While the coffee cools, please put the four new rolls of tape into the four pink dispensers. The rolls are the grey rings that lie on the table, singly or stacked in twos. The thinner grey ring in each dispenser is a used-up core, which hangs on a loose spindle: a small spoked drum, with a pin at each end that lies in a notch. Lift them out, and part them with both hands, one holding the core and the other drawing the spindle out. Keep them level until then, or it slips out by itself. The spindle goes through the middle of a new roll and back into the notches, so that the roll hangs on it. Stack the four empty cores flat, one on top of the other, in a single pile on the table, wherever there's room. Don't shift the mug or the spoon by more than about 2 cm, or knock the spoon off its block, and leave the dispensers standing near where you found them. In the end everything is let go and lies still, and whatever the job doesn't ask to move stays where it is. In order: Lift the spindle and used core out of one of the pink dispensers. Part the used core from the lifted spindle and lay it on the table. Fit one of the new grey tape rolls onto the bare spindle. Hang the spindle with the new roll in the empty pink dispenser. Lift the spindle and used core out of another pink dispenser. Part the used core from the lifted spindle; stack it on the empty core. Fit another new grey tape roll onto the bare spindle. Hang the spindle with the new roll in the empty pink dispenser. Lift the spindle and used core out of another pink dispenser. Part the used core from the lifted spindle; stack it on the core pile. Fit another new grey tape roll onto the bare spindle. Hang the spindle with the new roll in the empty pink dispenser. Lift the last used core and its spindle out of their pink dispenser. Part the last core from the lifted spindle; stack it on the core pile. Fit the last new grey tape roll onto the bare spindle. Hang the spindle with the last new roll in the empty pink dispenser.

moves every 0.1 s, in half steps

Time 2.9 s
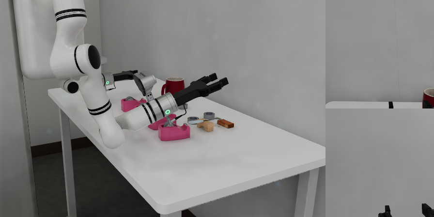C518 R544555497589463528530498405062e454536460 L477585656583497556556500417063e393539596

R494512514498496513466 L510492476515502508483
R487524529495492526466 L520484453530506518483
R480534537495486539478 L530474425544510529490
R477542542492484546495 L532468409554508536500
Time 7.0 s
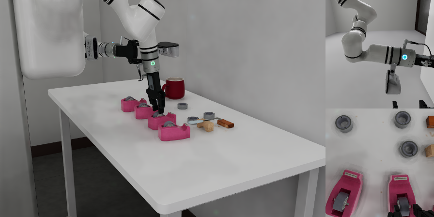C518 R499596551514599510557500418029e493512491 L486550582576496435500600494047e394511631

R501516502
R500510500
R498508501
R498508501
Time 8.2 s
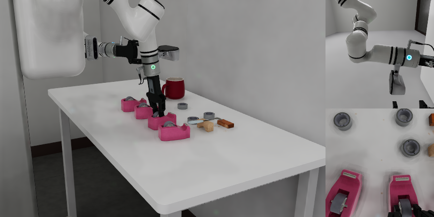C518 R500599551514599510558500418029e493512491 L486550582576496435500600494047e394511631

hold
R498500499500500500472
R496500499500500500471
R496500499500500500483
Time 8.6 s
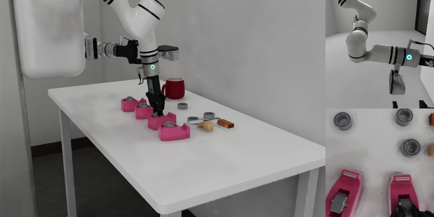C518 R499599551514599510557500418018e493512491 L486550582576496435500600494047e394511631

R498500499499500498483
R499500498499500498483
hold
hold
hold
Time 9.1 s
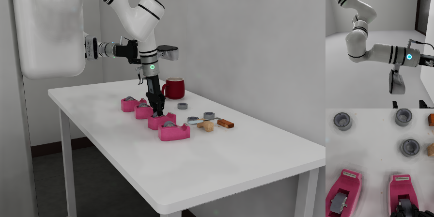C518 R499599551515598510557499418018e494512491 L486550582576496435500600494047e394511631

R500480500
R500462500
R504436505508496498490
R506420505513492494490
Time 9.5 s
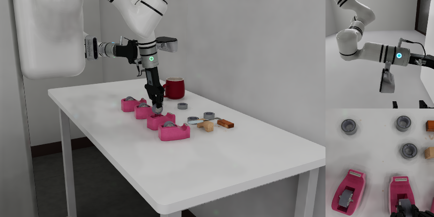C518 R499590552515598513559502419018e495510487 L486550582576496435500600494047e394511631

R511434509533478486490
R514454513552466479490
R514468506560462476490
R515470508560462476490
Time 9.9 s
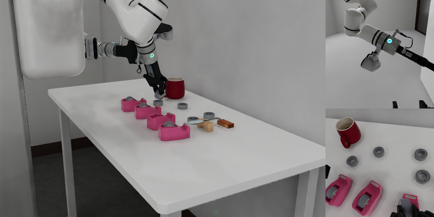C518 R500580556520583553579518442018e494511462 L486550582576496435500600494047e394511631

R512462505555466476490
R509452504553468474490
R506434505552468472490
R509424502552468470490
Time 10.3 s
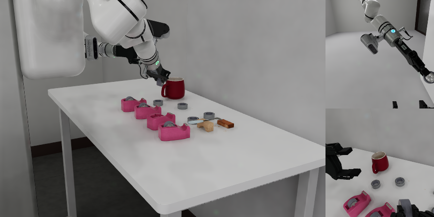C518 R501567559515551585595517472018e484508439 L486550582576496435500600494047e394511631

R506414505549466469490 L516500470
R505412503547468468490 L532500439
R503428503536474473490 L536496431
R499448504526480482490 L533496441
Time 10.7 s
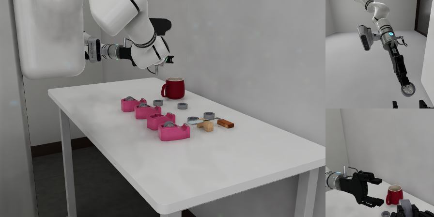C518 R502552559504521598600503496018e485504436 L492551571576497435500600495047e396513630

R499474504514490490490e500510506 L520496467
R499492502505496496490e494510502 L507496488
L502498501
hold
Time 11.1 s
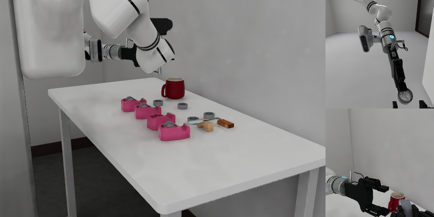C518 R501550560501517598600500499018e485505437 L493551568576496435500600494047e397514629

hold
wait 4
L515500481
L528502461
L530498458
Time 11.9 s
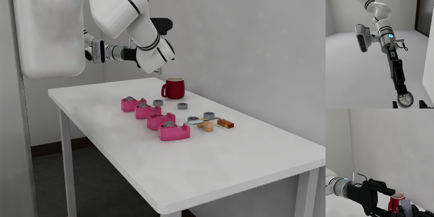C518 R501549560501517599600500499018e485505437 L497551564576497435500600495047e399515628

L525498470
L516498483
L508500491
L503500497500500500460
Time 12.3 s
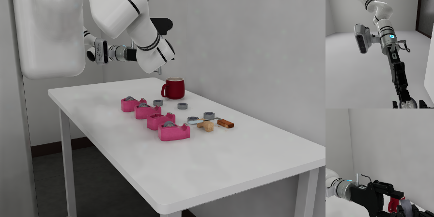C518 R501549560501517599600500499018e485505437 L499551561576496435500600494040e401517627

L502500499500500500460
L499500498500500500467
L499498498500500500467
L500500500500500500467
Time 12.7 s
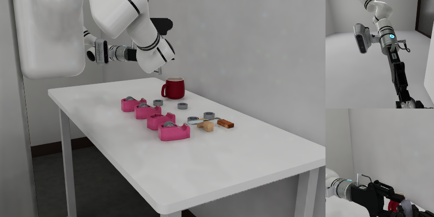C518 R501549560501517599600500499018e485505437 L500551561576496435500600495034e401517627

hold
hold
R500500500500500500514
R500500500500500500511
R502498487498498480509
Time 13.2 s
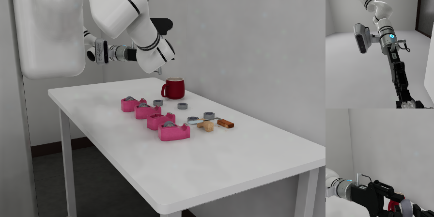C518 R501549559501517599600497500027e484505437 L500551561576496435500600495034e401517627

R505496474498494459500
R510500478499488425490
R516504491498482399489
R514504498498480392493
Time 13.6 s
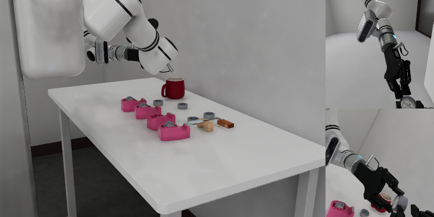C518 R504549556501517598579440510019e481507435 L500551561576496435500600495034e401517627

R515502500500480392500e470538505
R515504500498482394500e466542506
R512508499499484396500
R505506511500488427500
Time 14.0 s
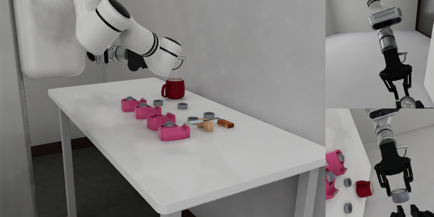C518 R507549557501517599514402517018e476514436 L500551561576496435500600495034e401517627

R500508523498492459500
R494504537500496479500
R495506547
R492504531
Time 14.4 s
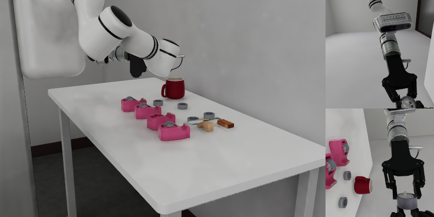C518 R506551563502517599500401517018e476517440 L500551561576496435500600495034e401517627

R497500511
hold
hold
R494502502500498500495
R492502500500498500495
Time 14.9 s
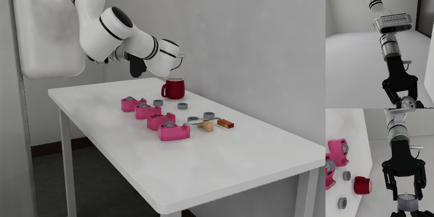C518 R506551564502517599500401517015e477518441 L500551561576496435500600495034e401517627

R492502500500500500494
R494500502
R494500502500498500487
R494498502500498500489
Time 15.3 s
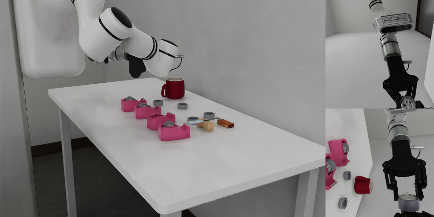C518 R506551564502517598500401517003e476518441 L500551561576496435500600495034e401517627

R494498502
R496498501
R511496501
R523498500
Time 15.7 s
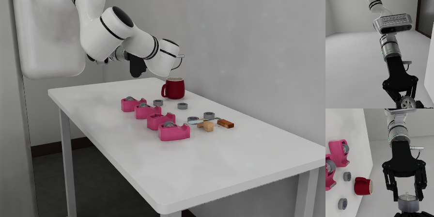C518 R506551564501517599500401517003e477517442 L500551561576496435500600494034e401517627

R544498500
R562498499
R544498500
R516498499
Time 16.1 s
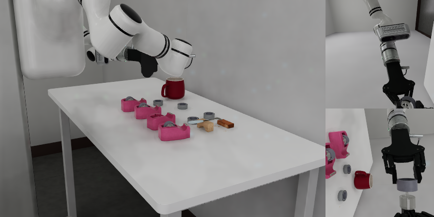C518 R514551564501517598500402517003e481516445 L500551561576496435500600495034e401517627

R504498501
R506500500
R506500500
R506498500
R506498500
R504500499
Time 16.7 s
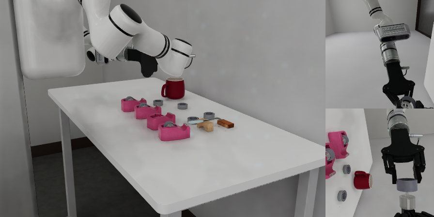C518 R514551564501517599500401517003e481516444 L500551561576496435500600494034e400517626

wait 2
R502496477 L503504526486490510490
R501492454 L507508552472478519490
R500494448 L509514568456468527490
R499494454 L511516574443466533490
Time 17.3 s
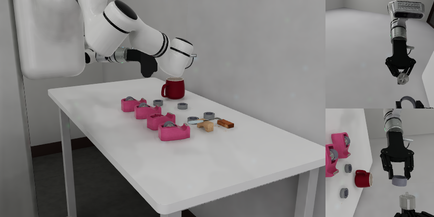C518 R514549556501517599500401517003e479514440 L502552572586495450488594469034e395519625

R499496473 L512512557439468532490
R499500490 L512508542436470531490
L512506526433472528490
L511506522433472528490
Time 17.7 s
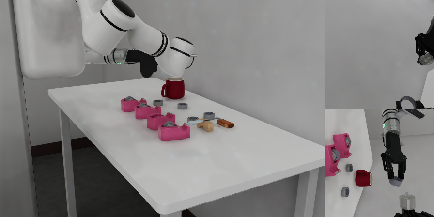C518 R514549554501517598500402517003e478513438 L505553581596496472482566427034e387524620

L512514513432474530490
L514522511435474534490
L516538504446476536490
L516548497455480538490
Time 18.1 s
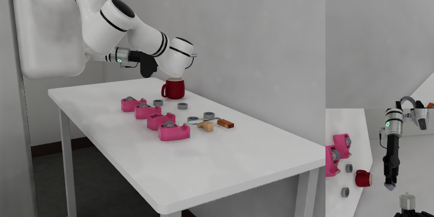C518 R514549554501517599500401517003e478513438 L509559585599513490487530405034e380531608

L510546491468488532490
L505532482473494522490
L509538481478494525490e532530343
L515548485488494531490
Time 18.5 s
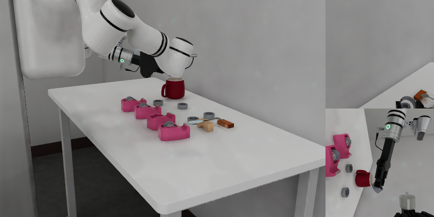C518 R514549554501517599500401517003e478514438 L510568584595531492489510401034e380540579

L521564488495496539490
L524578491499498548490
L528592490505502553490
L530598487504504555490
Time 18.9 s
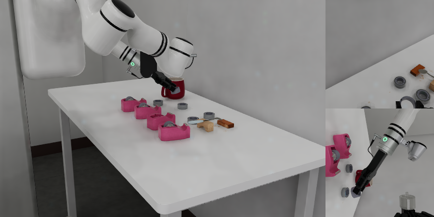C518 R514549554501517599500401517003e478514438 L514587582578562493491501400034e395541584

L525592486503504545490
L521580488501502533490
L512566490501502516508e549482532
L507550494e519488530
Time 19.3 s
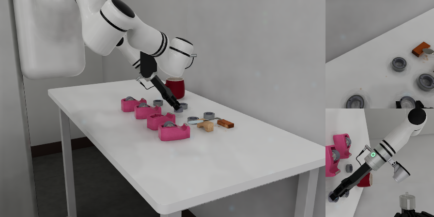C518 R514549554501517599500401517003e478513438 L517603580564576493490499401034e410537590

L501534504
L500522508
L502508499
Le504494515
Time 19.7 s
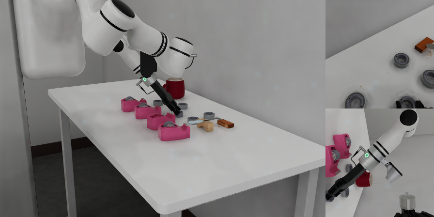C518 R514549554501517599500401517003e478513438 L518607581564576493490499400034e411537592

Le503494516
L499500504
hold
hold
